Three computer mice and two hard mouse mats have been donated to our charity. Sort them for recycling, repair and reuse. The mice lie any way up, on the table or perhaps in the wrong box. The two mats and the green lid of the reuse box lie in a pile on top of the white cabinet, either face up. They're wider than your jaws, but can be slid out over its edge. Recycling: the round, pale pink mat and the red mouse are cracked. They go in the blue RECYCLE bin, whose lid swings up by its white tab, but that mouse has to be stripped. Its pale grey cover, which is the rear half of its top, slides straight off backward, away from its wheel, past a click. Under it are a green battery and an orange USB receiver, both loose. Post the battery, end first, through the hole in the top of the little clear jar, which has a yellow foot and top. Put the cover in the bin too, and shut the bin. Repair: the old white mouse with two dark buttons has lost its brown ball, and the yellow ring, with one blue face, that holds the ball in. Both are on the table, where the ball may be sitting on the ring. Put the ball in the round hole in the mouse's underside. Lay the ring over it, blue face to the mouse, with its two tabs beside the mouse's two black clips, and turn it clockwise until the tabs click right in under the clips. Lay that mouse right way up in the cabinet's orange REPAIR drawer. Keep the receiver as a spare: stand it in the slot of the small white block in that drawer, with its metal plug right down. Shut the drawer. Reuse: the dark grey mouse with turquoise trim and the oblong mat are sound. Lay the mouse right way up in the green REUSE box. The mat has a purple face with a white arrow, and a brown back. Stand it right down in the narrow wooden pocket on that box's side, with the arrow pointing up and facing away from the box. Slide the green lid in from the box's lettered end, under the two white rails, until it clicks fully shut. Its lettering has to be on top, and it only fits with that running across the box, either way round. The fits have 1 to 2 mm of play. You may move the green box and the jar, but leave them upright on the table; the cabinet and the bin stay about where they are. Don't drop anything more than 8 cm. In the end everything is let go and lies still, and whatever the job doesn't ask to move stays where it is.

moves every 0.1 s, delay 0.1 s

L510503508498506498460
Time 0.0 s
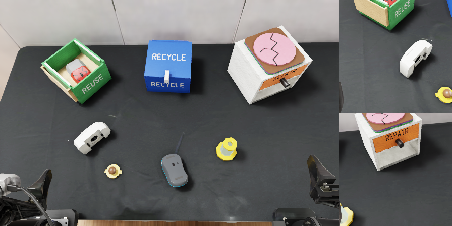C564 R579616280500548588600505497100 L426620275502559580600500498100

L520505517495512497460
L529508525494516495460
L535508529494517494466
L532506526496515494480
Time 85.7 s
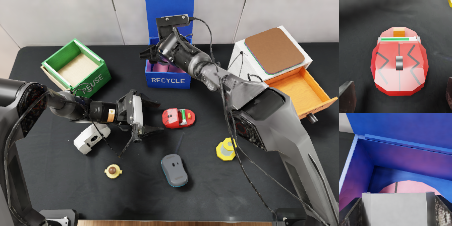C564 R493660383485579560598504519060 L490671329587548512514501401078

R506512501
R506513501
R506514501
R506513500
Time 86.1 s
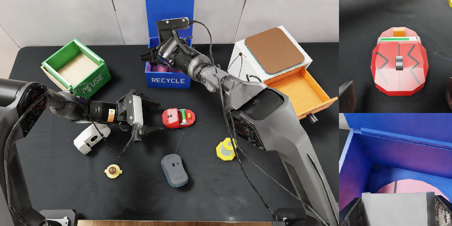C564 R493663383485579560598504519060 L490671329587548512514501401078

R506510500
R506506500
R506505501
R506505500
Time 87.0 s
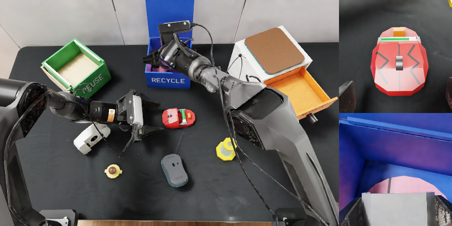C564 R495666383487579560598503518060 L490671329587548512514501401078

hold
hold
R500500500500501500514 L491494507504497503500
R500500500500501500511 L482487514507493507500
R500500500500500500506 L473482521510488510500
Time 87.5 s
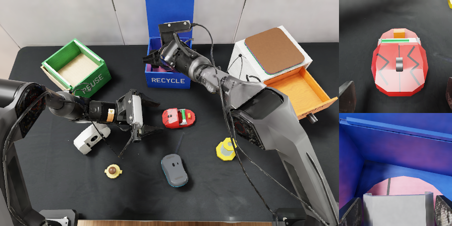C564 R495666383487579560598503518067 L489670329586549514514502401078

L467482526511485512500
L474488521508488510500
R500483499 L472486522508486510500
R501466499 L467483524509484511500
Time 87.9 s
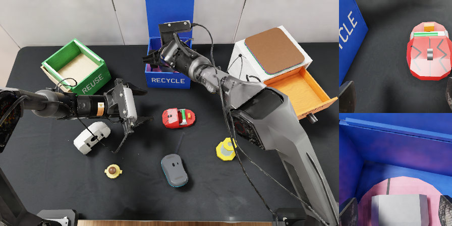C564 R495665383487579560598503518070 L480662336577555531526517405078

R501451498 L461478527509481512500
R501441498 L458477528509479511500
R501456498 L459477525508478510500
R501476497 L460478523507478509500
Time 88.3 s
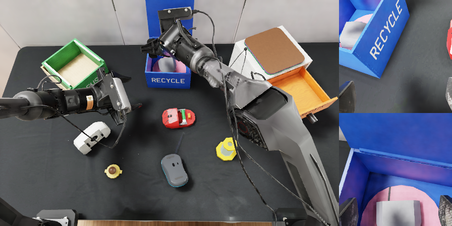C564 R495652384487579560598503517070 L470655343564559549540529413078

R500492496 L469484518505483507500
R500497497 L468484517504483505500
R499497497 L466482518503482505500
R499497497 L469484515503484504500
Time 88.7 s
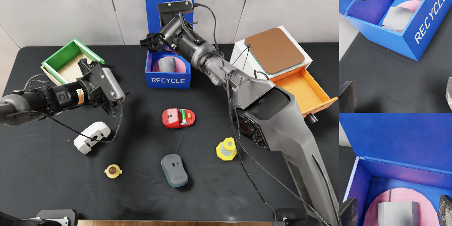C564 R495649384487579560598503517070 L460648348550559564553538424078

R499497498 L469483515502483503500
R499496499 L470481515502483502500
R499497499 L470482514502483502500
R500498499 L478486512502487501500
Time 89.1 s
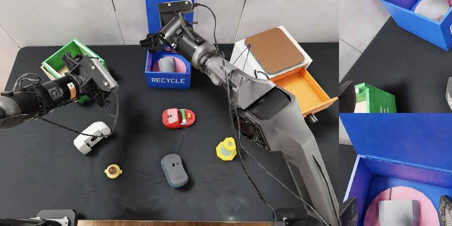C564 R495649383487579560598503518070 L451641352535558574564542436078

L480488510501489500500
L482488510501490500500
L483487509501491500500
R499502500 L484489509501491500500
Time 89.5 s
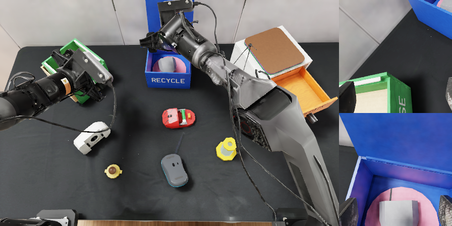C564 R495648383487579560598503518070 L447638354528557577569543443078

R500502500 L486490508501492499500
R500502500 L487491507501493500500
R500502500 L488491507501493500500
L488491507501493500500
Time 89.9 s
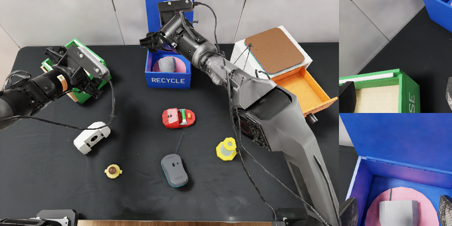C564 R495648383487579560598503518070 L444636355525556579573543447078

L488492507500494500500
L491494505500496500500
L493495504500496500500
L495496504
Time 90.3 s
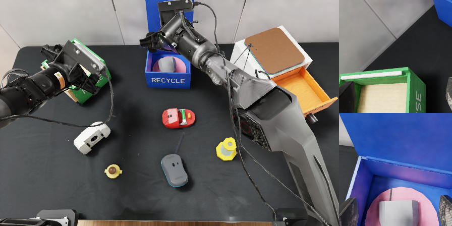C564 R495648383487579560598503518070 L442635355522556580575542450078

L495497504
L496497504
L496497504
L497498503
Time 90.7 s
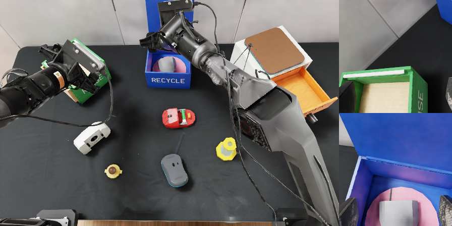C564 R495648383487579560598503518070 L441635356520556580576543451078

L498499501
L499500501
L500500500
hold
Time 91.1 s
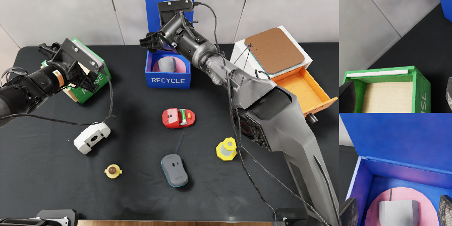C564 R495648383487579560598503518070 L441634356519556581576543452078

hold
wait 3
R502501493498496496491
R505501486496491492491
R508502478494486488482
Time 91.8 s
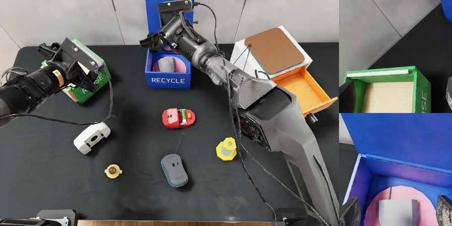C564 R496649383487580559598501520064 L441634356519556581576543452078

R510498474493482487482
R510495473493480487482
R511495473493480487488
R512496474493480488494
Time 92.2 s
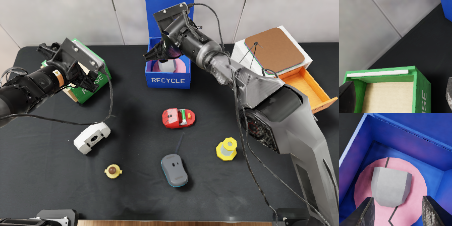C564 R498650373488587548590489543036 L441634356519556581576543452078

R513497474493479489500
R513497473493479490500
R513497473493479490500
R513498474493478491500
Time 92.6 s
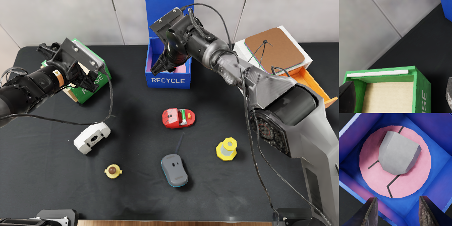C564 R501650364489592537574483565035 L441634356519556581576543452078

R513499474493478492500
R513499473493478493500
R513499473494478493500
R513500473494477494500
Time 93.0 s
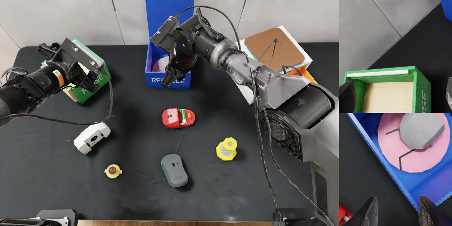C564 R504651356488596527556484581035 L441634356519556581576543452078

R513500472494477495500
R513501472493477496500
R512502472493477496500
R512504472493476497500
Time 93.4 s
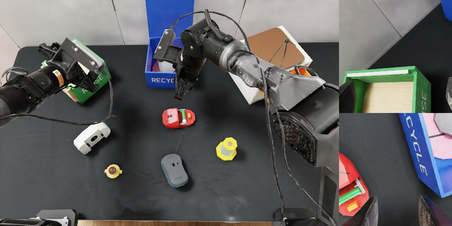C564 R507652348488598517531487594035 L441634356519556581576543452078

R512506472493476498500
R511510472493476499500
R510513472494477499500
R507509481496485500500
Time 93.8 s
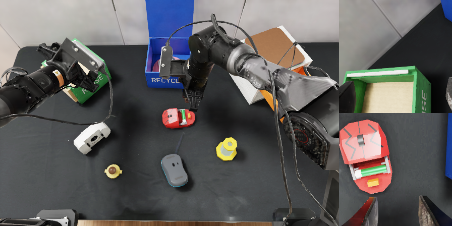C564 R511656338488599505503495600035 L441634356519556581576543452078

R503511488498490501500
R501512493499493501500
R500514495500494502500
R500510497500496502500
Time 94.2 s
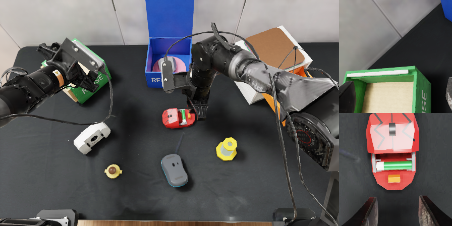C564 R512661333488599499488500599035 L441634356519556581576543452078

R499511499
R499511501
R499512502
R499512501
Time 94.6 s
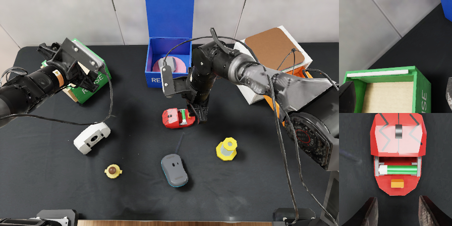C564 R512663332487599499486499599035 L441634356519556581576543452078

R499511501
R499511500
R499510500
R500507500
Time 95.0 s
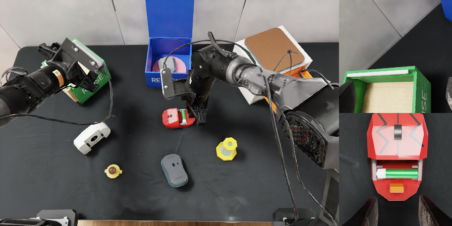C564 R512666332487599499486499599035 L441634356519556581576543452078

R500505501
R501503501
R500503500
R500502500
R500502500
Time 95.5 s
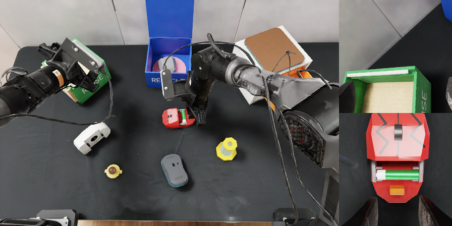C564 R511667332487599499486499599035 L441634356519556581576543452078

R500502500
hold
hold
hold
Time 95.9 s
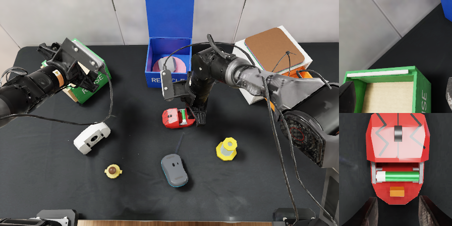C564 R511667332486599499487499599035 L441634356519556581576543452078

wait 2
R500504500500501499500
R500509500
R500512500500502499500
R501512500
R501508501
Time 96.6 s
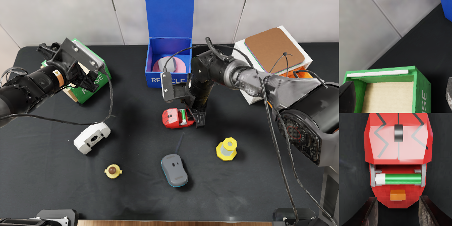C564 R511671332487599499488500599035 L441634356519556581576543452078

R500506501
R499506501
R499506501
R500507501
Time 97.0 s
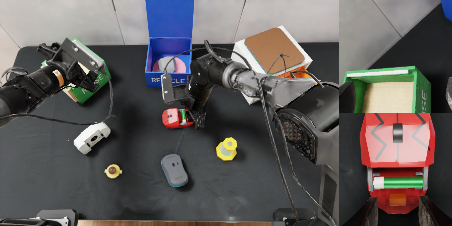C564 R511673332487599499488500599035 L441634356519556581576543452078

R500508500
R500507500
R499505500
R499502500
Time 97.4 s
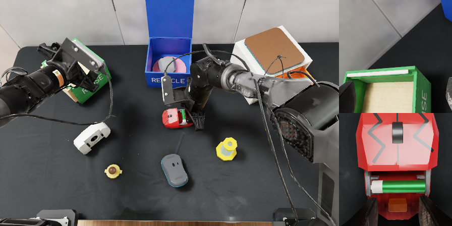C564 R511675332487599499488500599035 L441634356519556581576543452078

hold
hold
R499499500500501500495
R500500500500500500495
R500500500500500500490
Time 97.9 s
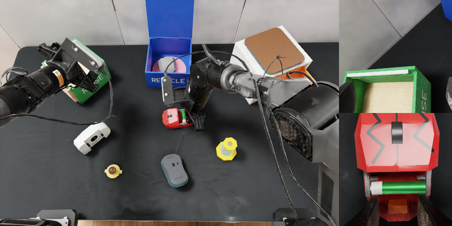C564 R511676332487599499489500599032 L441634356519556581576543452078

R499500500500500500490
R499500500500500500490
R500500500500500500490
R500499500500500500490
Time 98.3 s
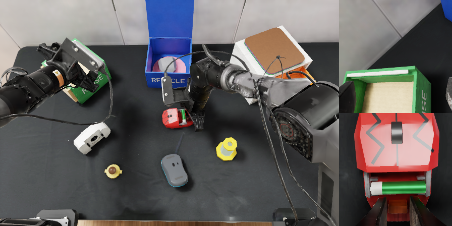C564 R511676332487599499489500599017 L441634356519556581576543452078

R500499500500500500492
R500499500500500500493
R500499500500500500495
R500499500500500500495
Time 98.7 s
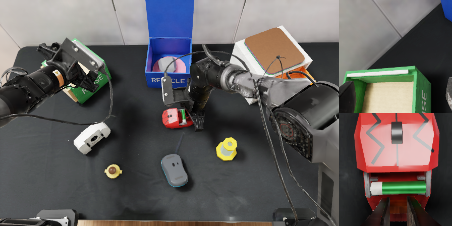C564 R511676332487599499489500599014 L441634356519556581576543452078

R500500500500500500505
hold
hold
hold
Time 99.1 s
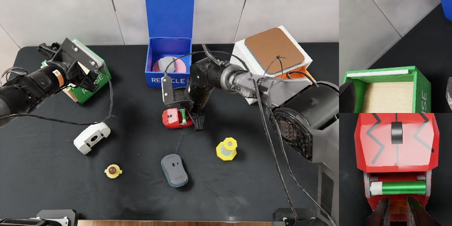C564 R511676332487599499489500599014 L441634356519556581576543452078

R500495500
R500491500
R500485500
R499480501
R503467500500502500500
R507457500500504501500
R520452498498511501500
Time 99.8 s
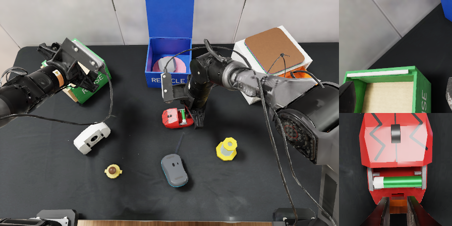C564 R511670332487599499490500600014 L441634356519556581576543452078

R532452498497517500500
R541458498496522500500
R544465496496524500500
R544472494496524500500
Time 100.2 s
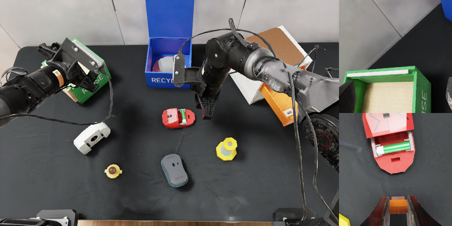C564 R521654333486599500512502599014 L441634356519556581576543452078

R543476493496524500500
R530484494497516500500
R530485494498517501500
R534484493498519501500
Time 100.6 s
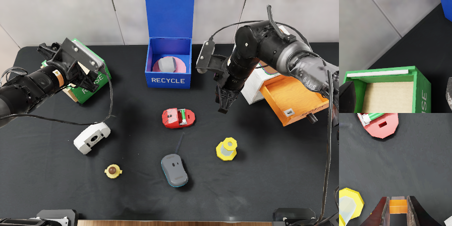C564 R532648332486599501532504595014 L441634356519556581576543452078

R538481492499522501500
R541481493499524501500
R541483493500524501500
R541484492501524501500
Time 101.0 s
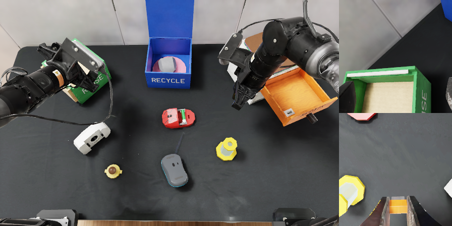C564 R545641331485599506556504583014 L441634356519556581576543452078

R541486492502524501500
R541488492502524501500
R542490493503524500500
R542492494504524500500
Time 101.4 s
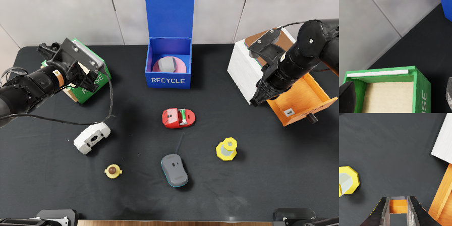C564 R557638329486598510574504567014 L441634356519556581576543452078

R540497495506523500500
R536501496506520500500
R527502498505515499500
R520506498504510499500
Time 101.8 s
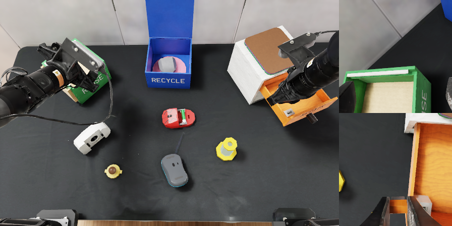C564 R569637326489598517588502547014 L441634356519556581576543452078

R515509499503507499500
R512510499503505499500
R509506500503503499500
R507505500503502499500
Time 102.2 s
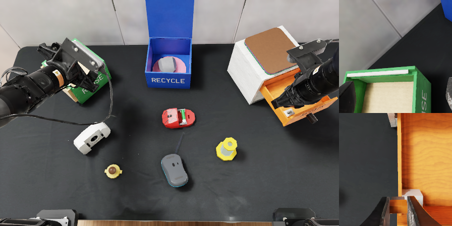C564 R573641325491598519592501540014 L441634356519556581576543452078

R506505500
R506506500
R505507500
R505507501
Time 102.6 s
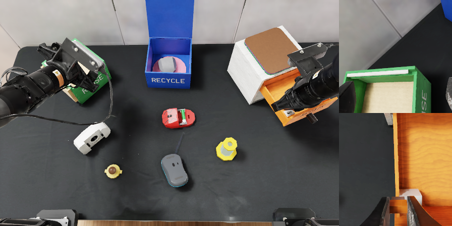C564 R574643325491597520592500539014 L441634356519556581576543452078

R504506501
R504503501
R504502501
R503501501
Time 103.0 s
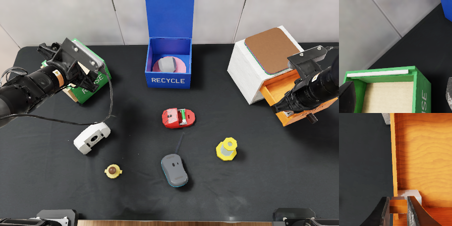C564 R574644325491597521592500538014 L441634356519556581576543452078

R503500501
R503500501
R503500501
R502500500
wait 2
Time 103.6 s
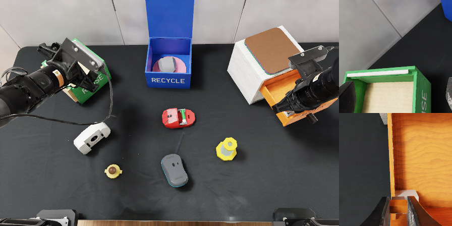C564 R575645325492597522592500538014 L441634356519556581576543452078

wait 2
R502501499
R504503498
R505504498
R504503498
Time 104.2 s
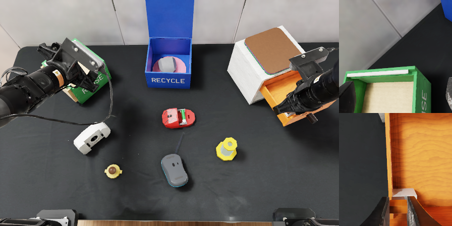C564 R576646324492597521592499539014 L441634356519556581576543452078

R503502499
R503502499
R502502499
hold
